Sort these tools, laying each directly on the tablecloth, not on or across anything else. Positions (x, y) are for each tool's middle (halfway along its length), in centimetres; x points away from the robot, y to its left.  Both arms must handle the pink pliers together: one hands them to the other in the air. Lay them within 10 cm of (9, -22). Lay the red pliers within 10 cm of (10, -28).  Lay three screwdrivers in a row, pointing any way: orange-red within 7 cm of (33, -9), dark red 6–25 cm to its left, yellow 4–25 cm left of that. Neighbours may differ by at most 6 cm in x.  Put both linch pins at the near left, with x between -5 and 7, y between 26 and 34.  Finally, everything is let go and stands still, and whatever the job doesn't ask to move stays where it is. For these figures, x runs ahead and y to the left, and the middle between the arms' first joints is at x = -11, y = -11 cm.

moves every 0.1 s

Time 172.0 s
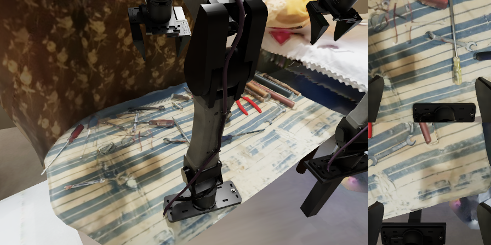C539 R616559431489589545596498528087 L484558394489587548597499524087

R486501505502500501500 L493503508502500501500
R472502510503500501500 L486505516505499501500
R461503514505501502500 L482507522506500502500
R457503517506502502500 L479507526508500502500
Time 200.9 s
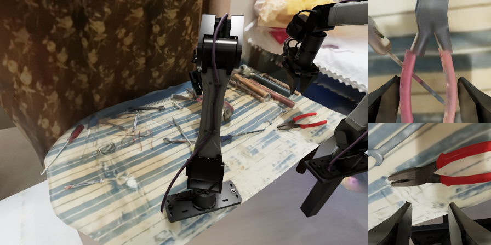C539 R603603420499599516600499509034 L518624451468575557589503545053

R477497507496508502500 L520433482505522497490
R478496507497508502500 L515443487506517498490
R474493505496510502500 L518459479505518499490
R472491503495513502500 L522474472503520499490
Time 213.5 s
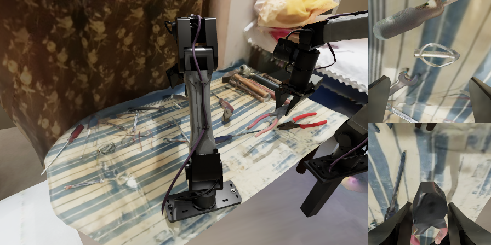C539 R586610396497600496557498418032 L497616445505599516573508432075

R514507474499520506490 L485523482478505504500
R513515476498520506490 L489520477480504503500
R511522478498520506490 L492518473482503502500
R505529485498520506490 L494516470483503502500
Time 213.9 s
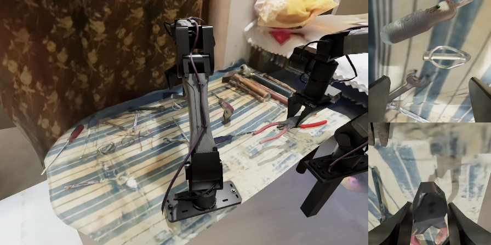C539 R593615386496600495542497409032 L495617446502599511571506430075

R498531494500519506490 L495515473485503501500
R492523503501515507490 L495515475486502501500
R488519508503511507490 L496515476486502501500
R487516510504508508490 L496514478488502501500
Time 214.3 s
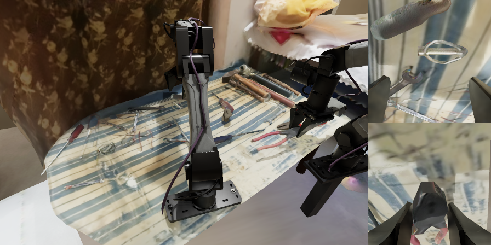C539 R594622384496600494530495405032 L494619444502600505570503429075

R488517509503506507490 L497511482490501500500
R489516507502505507490 L499505487494501500500
R489512507502504507490 L500503491496500500500
R490512506501504506490 L501503494
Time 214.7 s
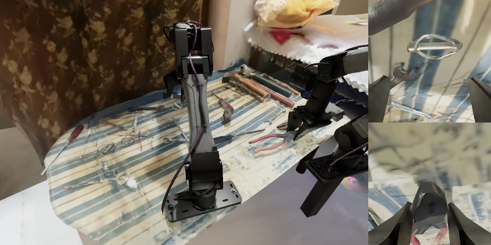C539 R594626384494600495528497404032 L494621440501600499570499428075

R490512505501503505490 L502502497
R491513505501503505490 L502501499
R491513504501502505490
R491510504501502505490
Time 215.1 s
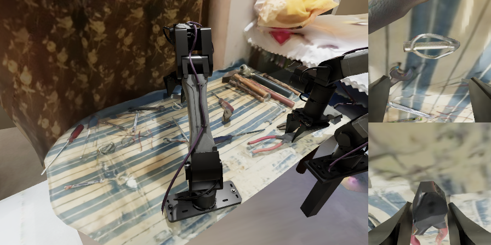C539 R593629385493600496527498404032 L494621440501600498570498428075

R493508504501502504490
R494506504501502504490
R494506503501502503490
R495506503501502503490
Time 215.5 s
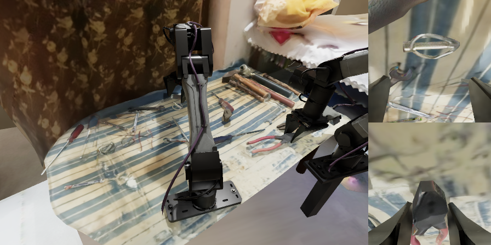C539 R592630385492600496527498404032 L494621440501600498570498428075

R495506503500502503490
R496504503500502503490
R497502503
R498501502
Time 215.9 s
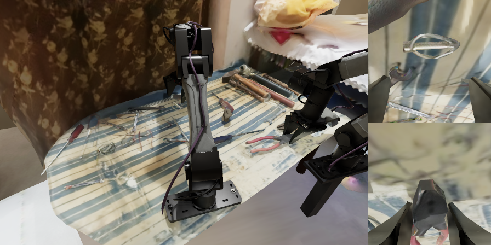C539 R592631385490599496526499403032 L494621440501600498570498428075

R498500501
hold
hold
hold
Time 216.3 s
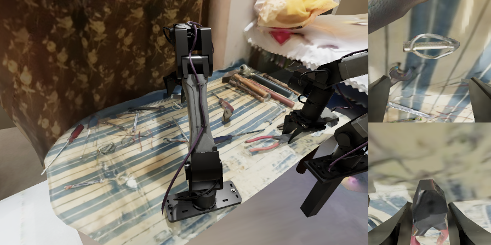C539 R591631386489599497525499403032 L494621440501600498570498428075

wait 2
L500508500500498500500
L500515500500497500500
L499516501501497500500
L499515505503498500500
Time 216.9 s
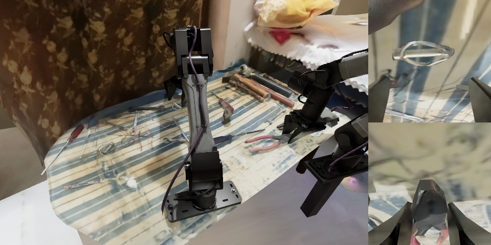C539 R591631386489599497525499403032 L494626437501600494571495430075

L499512508504498500500
L499510508504499500500
L499508508504499501500
L499507507504499501500
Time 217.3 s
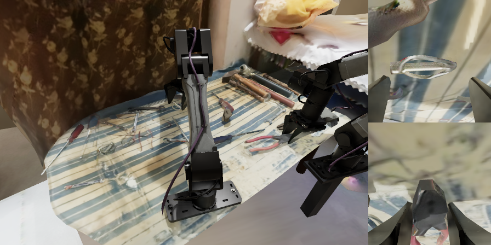C539 R591631386489599497525499403032 L494629437501600495572495430075

L498507507503499500500
L499507507504500500500
L499507507504500500500
L498506506
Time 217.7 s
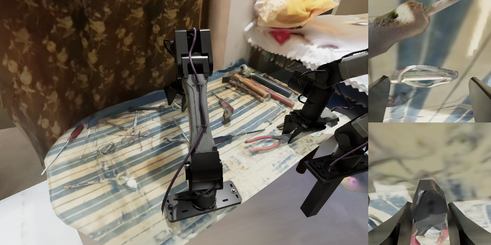C539 R591631386489599497525499403032 L494631437501600495572496431075

L498503506
L498503506
L498503506
L498503506
L498503506
L498503506
R500500500500500499524 L498503506503500500460
R500500500500500500524 L498503506503500500460
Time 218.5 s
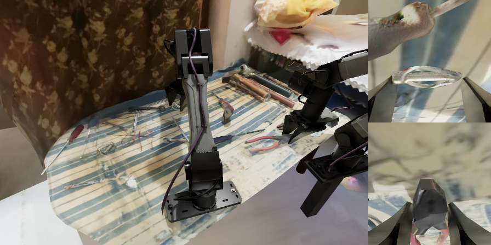C539 R591631385488599496525499403043 L494632438500600497572497431058

R500500501500500500522 L500503504502500500460
R502500502 L500503503501500499460
R502501502 L500503503501500499460
R502501502 L500503503501500499460
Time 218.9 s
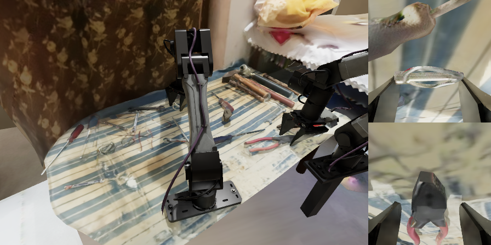C539 R591631385488599495525499403055 L494632438500600497572498431055

R502500502 L500503503
R502501502 L500503503
R502500502 L500502503
R502500501 L500502503
L500502503
L500502502
L500502502
L500502502
L500502502
L500502502
L500502502
